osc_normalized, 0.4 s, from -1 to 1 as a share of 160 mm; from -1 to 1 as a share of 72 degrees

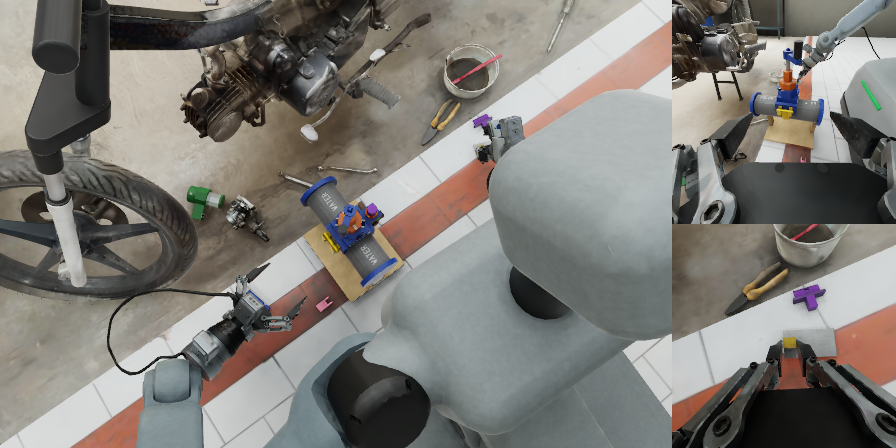R 310 -395 32, 44 -15 -89, -31 -95 1, 21. L 237 225 299, 24 -91 -35, -96 -27 2, 100. Camera 48 229 1376, 21 -13 -97, -53 -84 0

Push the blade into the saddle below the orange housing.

[-0.011, 0.007, 0.064, 0.004, 0.002, -0.002, 1.00, 0.000, 0.000, 0.000, 0.000, 0.000, 0.000, -1.00]
